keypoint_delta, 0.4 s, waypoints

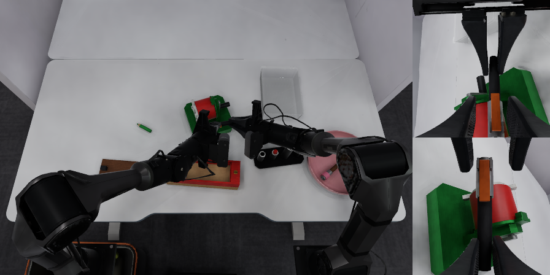R 81 766 391, -80 38 46, -2 -79 62, 11. L 28 726 347, 48 55 68, -3 79 -61, 27. Camera 876, 0 91 41, 100 0 0

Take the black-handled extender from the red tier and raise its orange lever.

R500500500500491507500509493 L514520518501496503498504498
